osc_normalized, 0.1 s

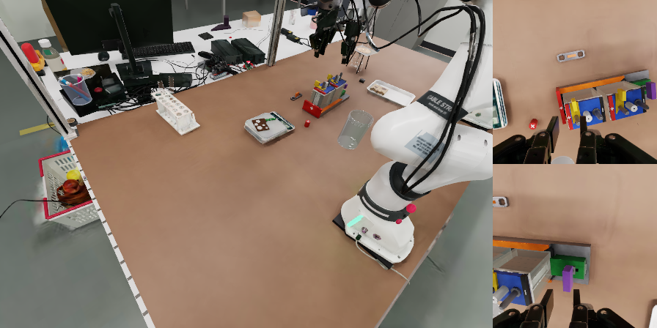R 552 -84 176, -26 21 -94, 6 -97 -23, 27. L 551 188 276, -2 -15 -99, -9 -98 16, 28. Camera 4 1103 672, 47 -47 -75, -64 -76 8

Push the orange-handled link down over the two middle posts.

[-0.019, -0.067, 0.052, 0.102, -0.018, -0.017, 0.39, 0.057, -0.023, -0.026, 0.008, -0.021, -0.114, 0.36]
